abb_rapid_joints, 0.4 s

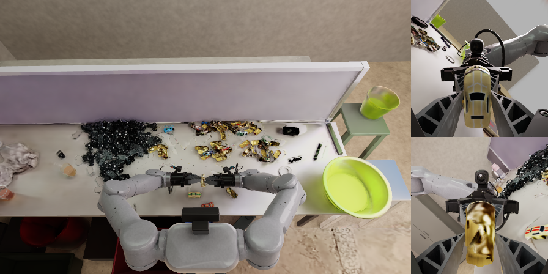R joints -24 -54 -40 -67 118 -16 69, 358 -7 122, 0 100 0, 71 0 -71, 30. L joints 29 -51 29 -66 -109 -11 -69, 360 18 124, 0 -100 0, -71 0 70, 29. Camera -112 -24 1333, 52 1 -85, 0 -100 -1
T_ROB_R: MoveAbsJ [-23.7,-54.4,-39.5,-67.0,117.6,-15.8,69.3], vmax, fine, tool0;
T_ROB_R: g_MoveTo 29.7;
T_ROB_L: MoveAbsJ [28.7,-50.6,28.7,-66.0,-109.4,-11.1,-68.8], vmax, fine, tool0;
T_ROB_L: g_MoveTo 29.3;

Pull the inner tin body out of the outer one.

T_ROB_R: MoveAbsJ [-23.6,-53.6,-39.7,-67.0,117.4,-15.7,69.8], vmax, fine, tool0;
T_ROB_R: g_MoveTo 0.0;
T_ROB_L: MoveAbsJ [28.7,-50.0,28.8,-65.7,-109.3,-11.1,-69.7], vmax, fine, tool0;
T_ROB_L: g_MoveTo 0.3;
